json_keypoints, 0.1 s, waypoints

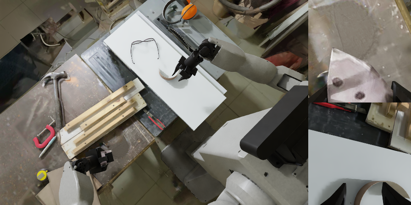R 442 -105 158, 9 67 -73, 96 15 25, 40. L 399 433 75, -13 -35 -93, -89 45 -4, 67. Camera 280 203 1152, 14 -13 -98, -68 -73 0
{"right": {"points": [431.1, -186.1, 246.0, 413.2, -109.9, 150.2, 470.3, -100.8, 165.5]}, "left": {"points": [415.3, 475.4, 186.7, 360.5, 452.9, 73.7, 437.8, 413.7, 77.3]}}

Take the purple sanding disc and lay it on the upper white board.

{"right": {"points": [421.0, -181.8, 249.3, 404.6, -105.6, 153.2, 460.5, -92.1, 173.8]}, "left": {"points": [409.4, 437.6, 196.6, 373.8, 408.4, 83.4, 414.5, 386.8, 85.6]}}
